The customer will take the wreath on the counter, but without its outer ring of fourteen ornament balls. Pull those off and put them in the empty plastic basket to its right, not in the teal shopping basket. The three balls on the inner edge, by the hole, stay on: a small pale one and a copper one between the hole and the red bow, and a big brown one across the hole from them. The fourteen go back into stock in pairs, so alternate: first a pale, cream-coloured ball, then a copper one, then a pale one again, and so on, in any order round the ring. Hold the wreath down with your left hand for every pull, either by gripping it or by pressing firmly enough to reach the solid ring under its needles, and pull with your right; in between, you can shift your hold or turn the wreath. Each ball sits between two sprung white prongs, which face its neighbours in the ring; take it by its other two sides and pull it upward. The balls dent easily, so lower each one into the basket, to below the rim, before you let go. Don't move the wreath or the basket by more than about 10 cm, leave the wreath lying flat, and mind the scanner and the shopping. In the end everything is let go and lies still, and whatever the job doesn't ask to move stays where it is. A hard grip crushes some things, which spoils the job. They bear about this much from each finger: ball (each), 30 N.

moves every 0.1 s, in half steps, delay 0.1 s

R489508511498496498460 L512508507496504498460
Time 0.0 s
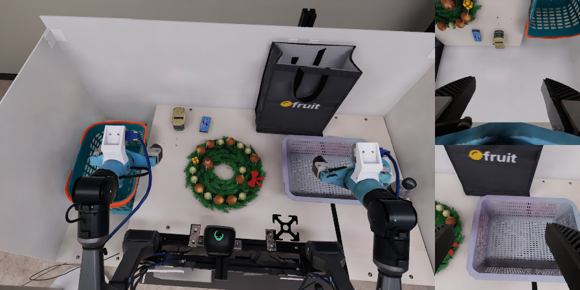C560 R585661332502561580600497499096 L443661342504562578400501505096

R479516521496492498460 L523518515494510498460
R460536542492486494468 L548536530488518497460
R449548561489482491488 L566550541482526495460
R428562582485472487500 L592566543476532493460
R415568595481464485500 L604576541474536493465
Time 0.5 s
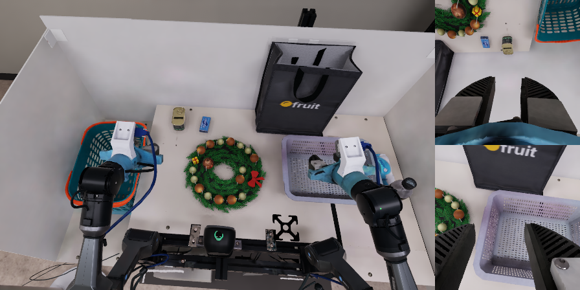C560 R577668338495566575599495511051 L449667346512568573401502514028

R403574599479456483500 L616582530474536493481
R395576600477450483500 L619584522474536495500
R395572600479446485500 L619586508474534495500
R395570602479446485500 L616588498472532497500
R395564600481446487500 L613592486472530497500
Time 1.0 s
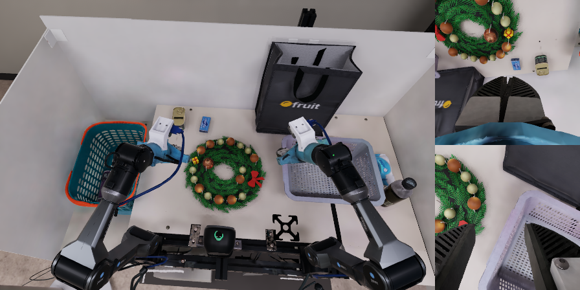C560 R558687357484582555590489542051 L471685352528580552408508538000

R399568599481446487500 L611590478474530499500
R401576593481448487500 L603592469476528499500
R402586587479448487500 L598596463476526501500
R416590572479454487500 L582592460478522501500
R425590562481458489500 L570586458482520501500
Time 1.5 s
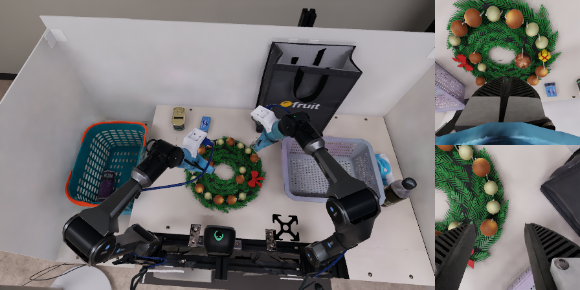C560 R539706376476591533569492572051 L491704347535589530417515554000

R444582545486468491500 L550576467486514501500
R458572534490474493500 L537570474490510501500
R471556522496484496500 L521558483494506500500
R479540515500492500500 L513548489
R485518511 L510528493
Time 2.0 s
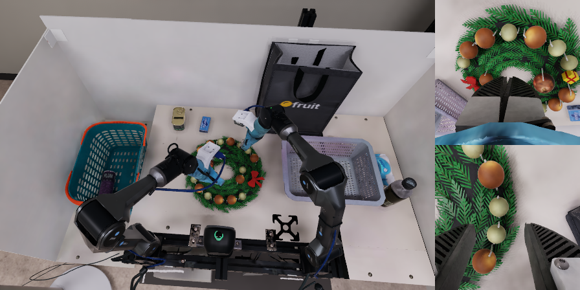C560 R530724383477596518554497584051 L498718341535591520421518558000

R488504509 L508516494
R492500504 L508506494
R494500502 L508506494
R494500502 L508504494
R496500500 L508504494
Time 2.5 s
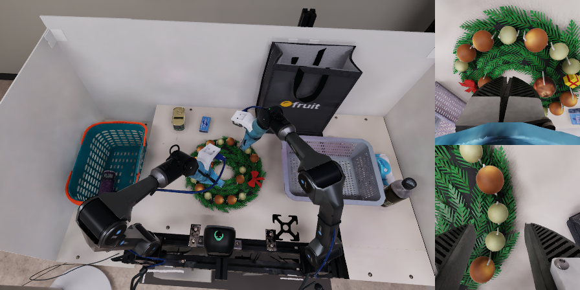C560 R529725385476595519553496584051 L499721341535591520421518558000

L506504494
L502504496
hold
hold
hold
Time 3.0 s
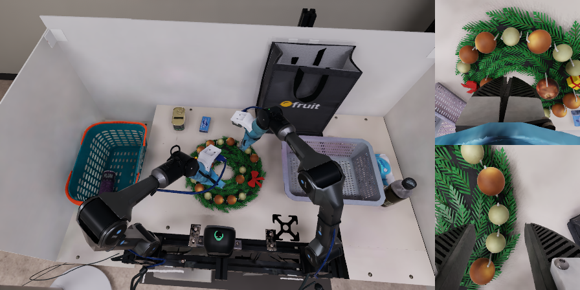C560 R528725385476595519553496585051 L499721341536591519421519559000

hold
R496506502 L500522498
R494514502 L500544496
R490528505 L500562496
R488540505 L500570498
R486546507 L502558502
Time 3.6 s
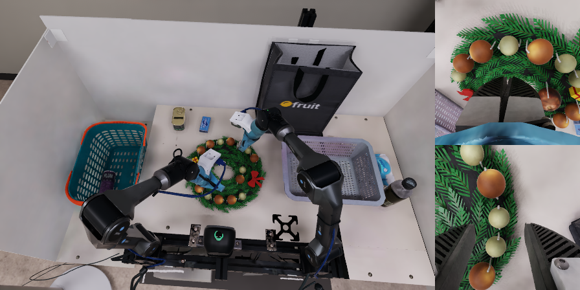C560 R527728385476595520553496585051 L499729340536592519421519559000

R486544509 L502546504
R488540509 L502532504
R490534509 L500526504
R492528508 L491528488496500504500
R494522506 L481532477490502509500
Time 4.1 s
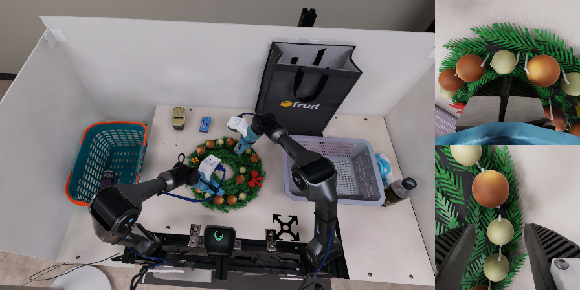C560 R525736386476595519553496585051 L499738339536591519422519559000

R496512504 L474536465485502511500
R498506502 L468544454481504515500
L468542456481504515500
L468542456481504513500
L470540459483502513500
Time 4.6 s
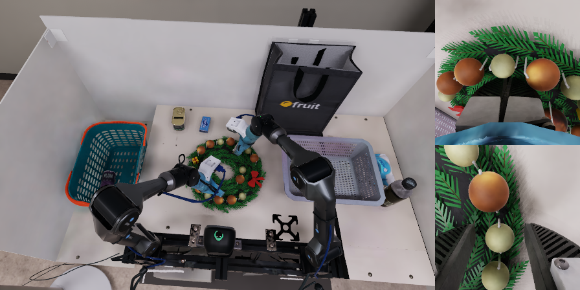C560 R524738387476595519553496585051 L499738339536592518422518560000

L470540459483502513500
L470540459483502513500
L470540459483502513500
L470540459483502513500
L470540459483502513500
R502500500500500500494 L470540459483502513500
R502500498500500500494 L470540459483502513500
R502498498500500500488 L470540459483502513500
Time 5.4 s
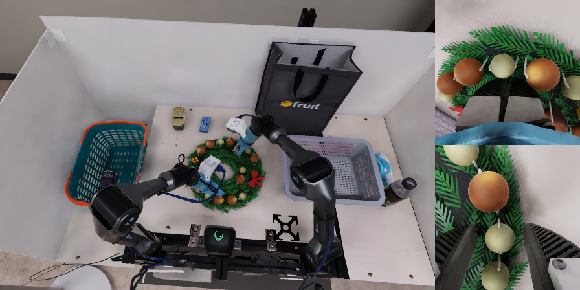C560 R524738387476595519553496585047 L499738339536592518422519560000

R502498498500500500488 L470540459483502513500
R502492498500500500488 L470540461483502513500
R502484498500500500488 L470538461483502513500
R502460498500500500488 L470538459483502513500
R502436498500500500488 L470540459483502513500
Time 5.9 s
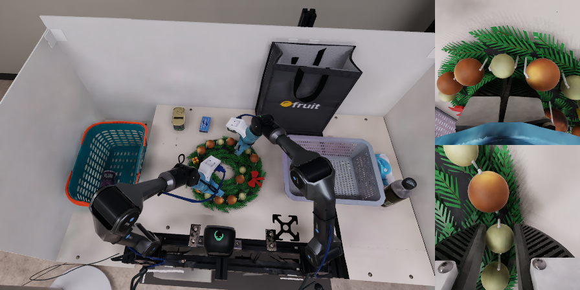C560 R524738387476595519553496585028 L499738339536592518422519560000

R508406498500502498488 L470540459483502513500
R512384499502504498494 L470540459483502515500
R542382494506508496494 L470540459483502515500
R575398480504510494494 L468540460483502515500
R616424466501514488504 L470540459483502513500
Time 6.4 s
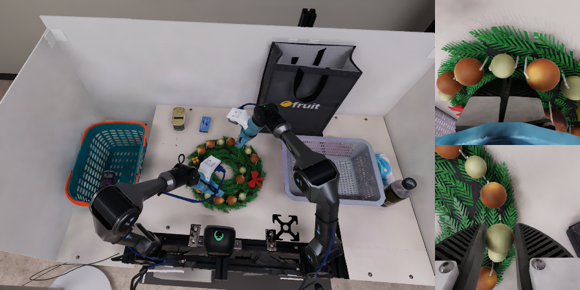C560 R526722386476595520554496584027 L499738339536592518422519560000

R646446458499518486500 L470540459483502513500
R664466453499520484500 L470540459483504515500
R666478449499520484500 L470540459483502515500
R664486449499518484500 L470540459483502513500
R664490449501518484500 L470540459483502513500
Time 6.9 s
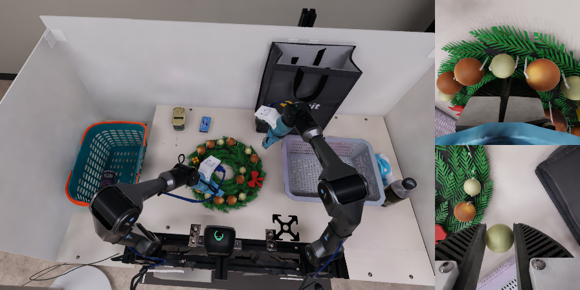C560 R553711378486596523564491577027 L499738339536592518422519560000

R662500452501518484500 L470540459483502515500
R660510454503518484500 L470540459483502515500
R640534461503514486500 L470540459483502515500
R622556466503512486500 L470540459483502513500
R587580475503512488500 L470540459483504513500
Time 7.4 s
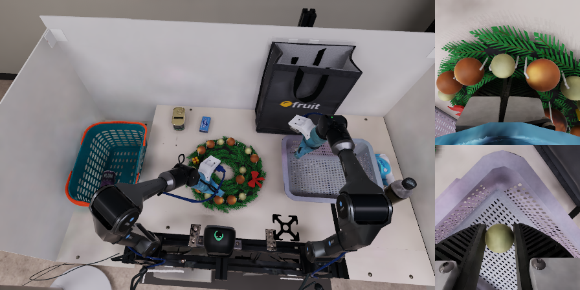C560 R584715369497597524572486568027 L499738339536592518422519559000

R561596485503510488500 L470540459483504515500
R536594494504508492500 L470540459483504515500
R522590499502506494500 L468540460483502515500
R514572501502506496500 L470540459483502515500
R512556499 L470540459483502515500
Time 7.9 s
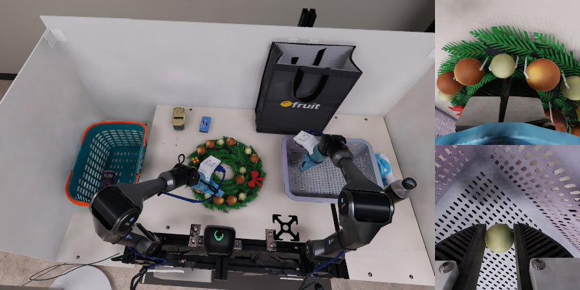C560 R592733365503597525575481564027 L499738339536592518422519560000

R508532500502502498517 L470540459483502513500
R508516500500500498517 L470540459483504513500
R506508500500500498511 L470540459483504515500
R506504498 L468540460483504515500
R506504496 L468540460483502515500
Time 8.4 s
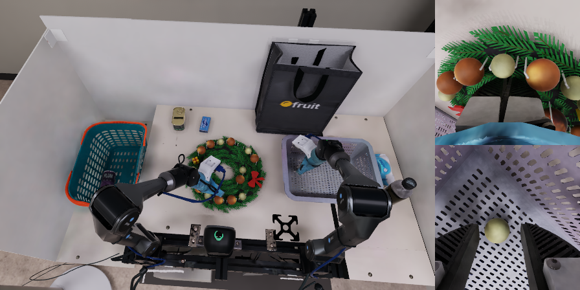C560 R593738366504596526575480563043 L499738339536592518422519560000

R506504496 L470540459483502515500
R508504496 L470540459483502515500
R506504496 L470540459483502513500
R506502496 L470540459483504513500
R504502498 L470540459483504515500
